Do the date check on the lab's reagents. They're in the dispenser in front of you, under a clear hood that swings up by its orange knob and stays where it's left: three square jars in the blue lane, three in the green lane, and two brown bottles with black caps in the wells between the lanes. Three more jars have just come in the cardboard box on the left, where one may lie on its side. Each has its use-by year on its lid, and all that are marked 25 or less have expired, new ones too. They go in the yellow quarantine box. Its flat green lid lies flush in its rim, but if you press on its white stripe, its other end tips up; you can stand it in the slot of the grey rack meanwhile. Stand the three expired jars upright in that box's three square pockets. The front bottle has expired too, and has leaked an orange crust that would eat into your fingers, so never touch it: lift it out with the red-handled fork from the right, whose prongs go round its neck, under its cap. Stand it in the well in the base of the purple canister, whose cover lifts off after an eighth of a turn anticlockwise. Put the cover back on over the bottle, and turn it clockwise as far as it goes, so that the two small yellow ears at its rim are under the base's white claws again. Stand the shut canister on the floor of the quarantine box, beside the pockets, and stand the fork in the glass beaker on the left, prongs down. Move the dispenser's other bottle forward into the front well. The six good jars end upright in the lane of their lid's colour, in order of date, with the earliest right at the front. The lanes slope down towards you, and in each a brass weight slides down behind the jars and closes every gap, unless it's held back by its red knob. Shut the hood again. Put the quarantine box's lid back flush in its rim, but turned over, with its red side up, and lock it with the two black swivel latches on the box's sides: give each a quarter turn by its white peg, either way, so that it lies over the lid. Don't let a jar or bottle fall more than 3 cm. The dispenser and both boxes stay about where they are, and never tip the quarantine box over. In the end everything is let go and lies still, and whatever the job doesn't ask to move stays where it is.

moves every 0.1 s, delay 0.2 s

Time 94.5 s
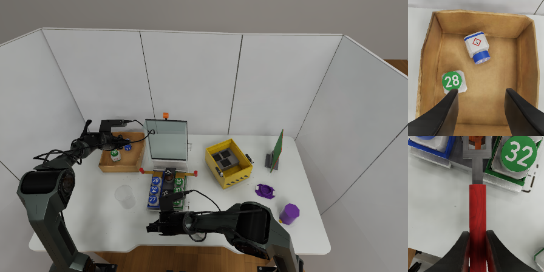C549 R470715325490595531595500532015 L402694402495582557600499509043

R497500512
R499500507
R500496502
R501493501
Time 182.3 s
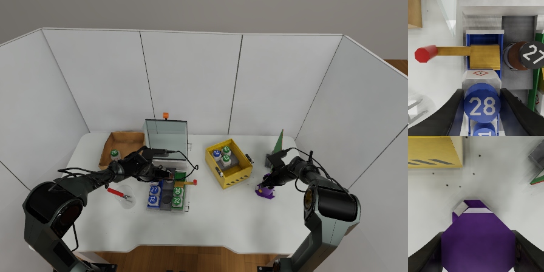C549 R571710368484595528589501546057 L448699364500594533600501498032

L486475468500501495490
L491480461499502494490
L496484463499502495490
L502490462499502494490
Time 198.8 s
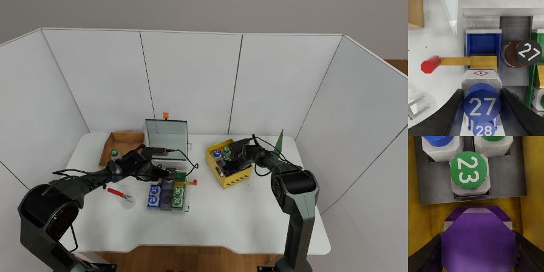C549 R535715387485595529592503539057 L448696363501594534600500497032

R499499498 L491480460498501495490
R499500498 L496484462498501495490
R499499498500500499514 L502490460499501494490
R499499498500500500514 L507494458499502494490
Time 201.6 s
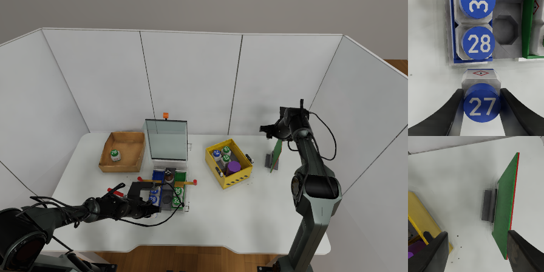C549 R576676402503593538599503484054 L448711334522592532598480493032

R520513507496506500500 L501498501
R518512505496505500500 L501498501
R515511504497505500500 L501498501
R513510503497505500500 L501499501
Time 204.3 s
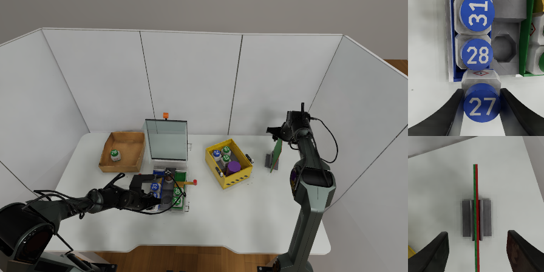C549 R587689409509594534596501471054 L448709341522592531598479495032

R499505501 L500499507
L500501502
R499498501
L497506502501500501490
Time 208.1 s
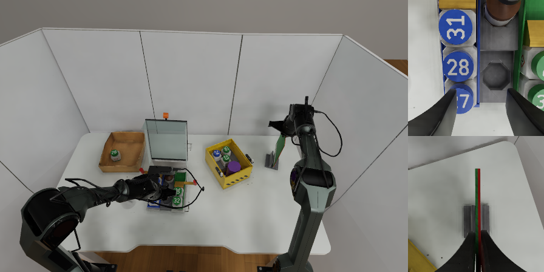C549 R588680410510593536596500472004 L458706350501594535600499499048

R519499509505492486497 L533492506499496499505
R519498509505491485497 L536491506499495499505
R517498508505492487497 L532492505498496499500
R517497509505490485497 L520496502498497499500
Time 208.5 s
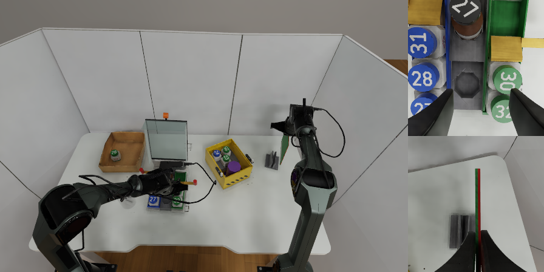C549 R592680412518589542597490478004 L468704353500594535600499502053

R518496510506489483497 L507500499498498499500
R518494511506487481497 L501502497
R517493511506486480497 L501502498
R513492511506485481497 L501502498
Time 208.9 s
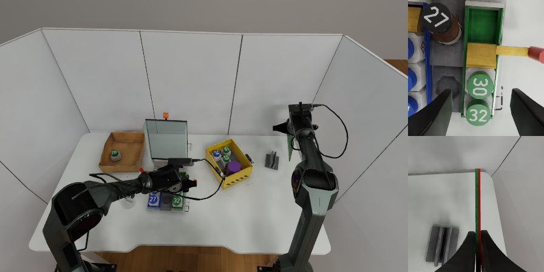C549 R598679415528582550596473489004 L474702355500594535600498504055

R511492511506484481497 L501502498
R508492510505483481497 L501502498
R506492510505483481497
R503492509504483482497
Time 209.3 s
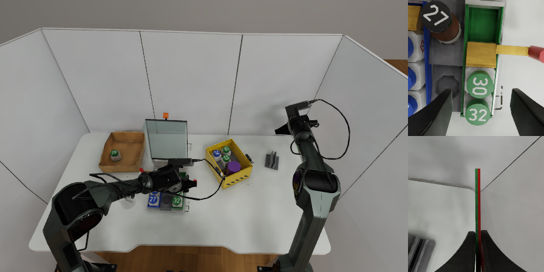C549 R600678418533573560590457502004 L474702354500594534600498505055

R500492509504483482497
R497493507504482483497
R494494507504482483497
R491495506504481484497
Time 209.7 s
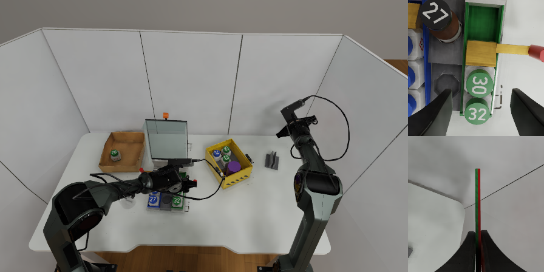C549 R600676421533563570577439517004 L474702354501594534600498505055

R489495505504481484497
R486497503504480485497
R483497502504480485497
R480498501503480485497
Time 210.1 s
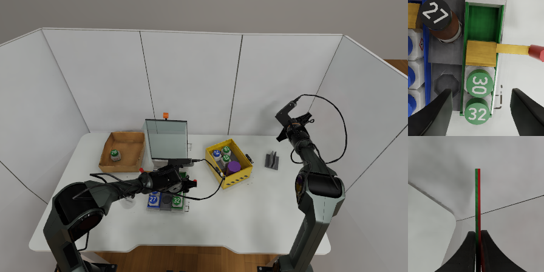C549 R597676422528556578563428529004 L474702354501594534600498505055

R479499500503480486497
R476501498503479487497
R474502496503479488497
R472504494503478488497
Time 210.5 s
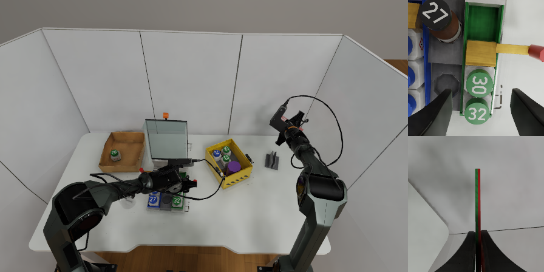C549 R590676422517549585544419538004 L474702354501594534600498505055

R471504492502478489497
R469506489502478490497
R468507487502478490497
R467508484503478491497
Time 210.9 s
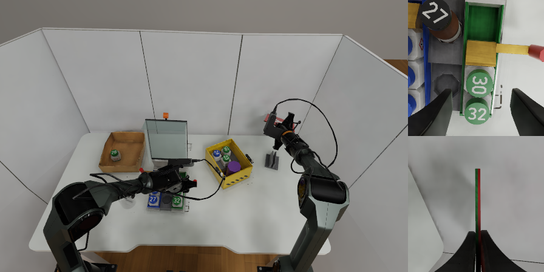C549 R581677420502546589523413544004 L474702354501594534600498505055

R466508482503478492497
R465509479502477493497
R465509477502477494497
R465510474502477494497
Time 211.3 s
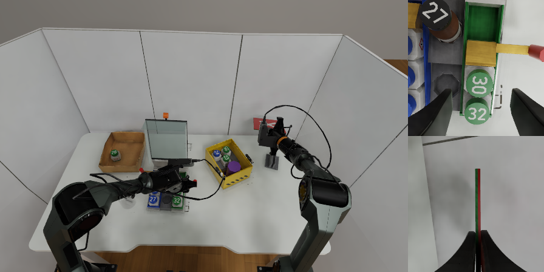C549 R569680414483544588503411545004 L474702354501594534600498505055

R465510472502478495497
R476507479502484497497
R477507478501485498497
R476507475501484498497
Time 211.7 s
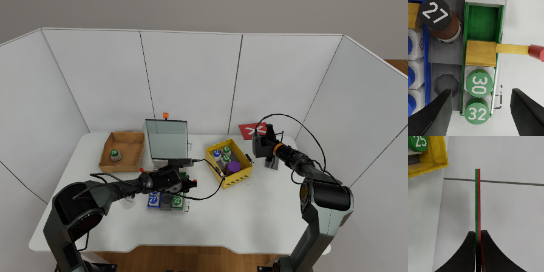C549 R558683406464545582485411542004 L474702354501594534600498505055

R479507477501486499497
R478507474501485499497
R479506474501485500497
R479506474501485500497
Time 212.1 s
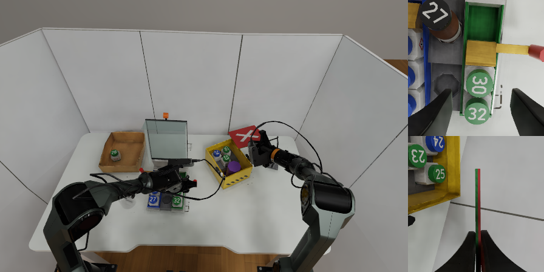C549 R550684398452545575476411538004 L474702354501594534600498505055

R487504482501490500497
R490504484500493500497
R492503486500494501497
R491503485500494501497
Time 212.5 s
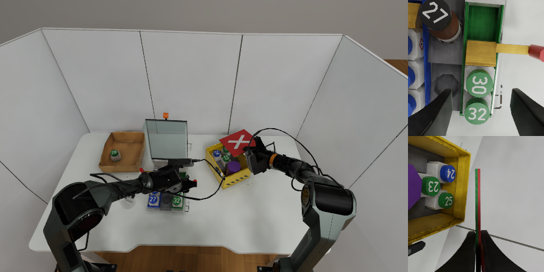C549 R544686391441545568470410533004 L474702354501594534600498505055

R492503486500494502497
R493503489500495501497
R495502490500496501497
R496502491500496501497
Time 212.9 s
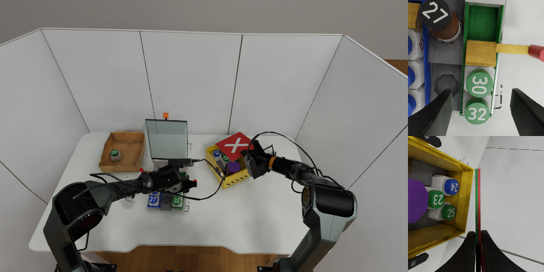C549 R541686387437544563468410530004 L474702354501594534600498505055

R495502491500496502497
R495502491500496502497
R497502493
R499502496
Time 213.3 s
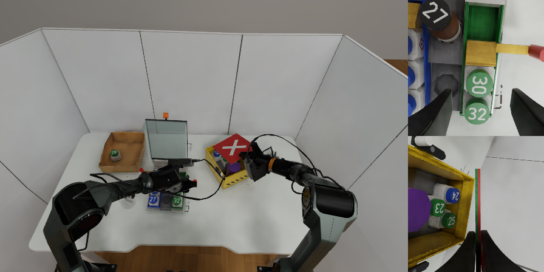C549 R539687384433544560466410528004 L474702354501594534600498505055

R501501498
R501501498
R501501499
R501501499
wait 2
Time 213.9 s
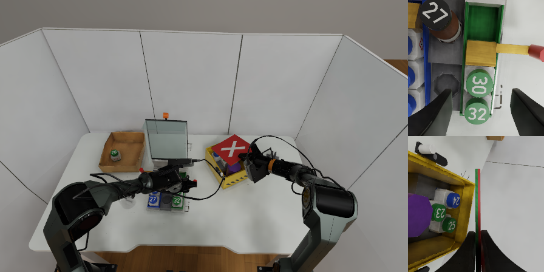C549 R539687383432544559466410528004 L474702354501594534600498505055

hold
hold
hold
hold
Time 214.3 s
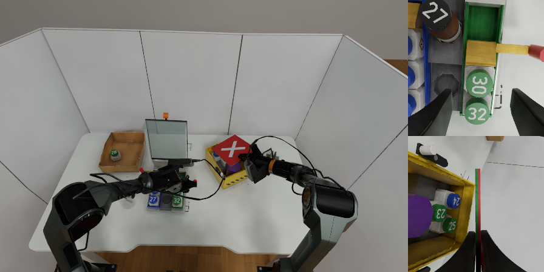C549 R539687383432543559466410528004 L474702354501594534600498505055

hold
hold
R499506499 L499511502
R498510498 L498523504
R498513498500500499497 L498530506
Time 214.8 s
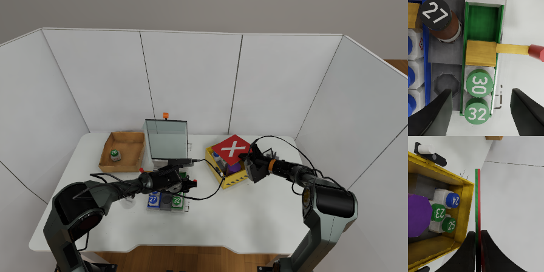C549 R539687383432543559467410528004 L474703354500594534600498505055

R497516498 L499530508
R497516499500500498497 L499522508
R497517499 L499514508
R497513499 L499507506
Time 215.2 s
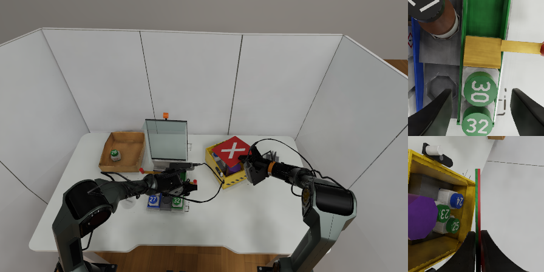C549 R539690382433543560467410527004 L475712355500595532600498506055

R498509499 L498504504
R496506498 L498502504
R493505497 L498501504
R491505496 L498501503
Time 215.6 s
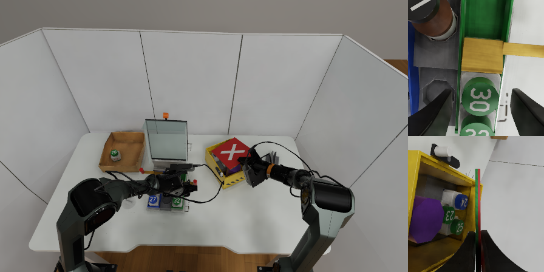C549 R538692382433543560466410527004 L475713355500595532600498506055

R491504496 L498501503
R494502497 L498501502
R496501499 L498501501
R499505501498503503497 L499501500500500501460
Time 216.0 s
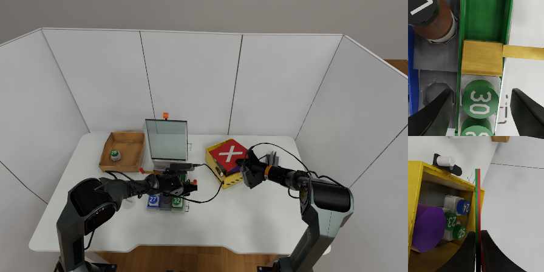C549 R536694380433543560467410528004 L475713356500594533600498505055

R500509502496505507497 L500500500500500500460
R499511502494506511497 L500493498500500500460
R497512502493506514497 L500487496500500501468
R497509501494504510497 L499474493500500501468
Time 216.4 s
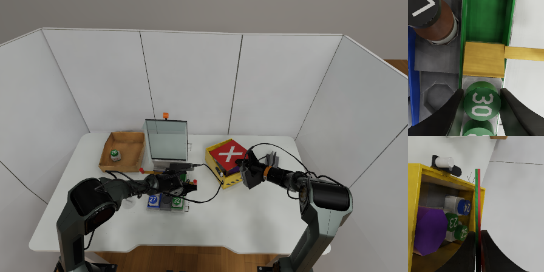C549 R536695381433542561471409531004 L474714356500594533600498505032

R499508500495503506497 L499462491500500500468
R499504499498501503497 L500454490
R499502499 L499452489
R499503499 L499452485500501498490
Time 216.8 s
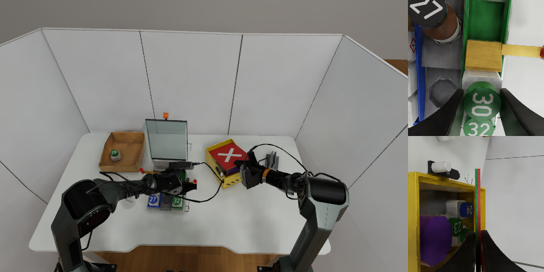C549 R535697381432539563481409536004 L474708355500594534600498506033

R499503499 L497452481500502495490
R499502499 L496453477499502494490
L497467481499502496490
R499504503502499500497 L497477473498502495490
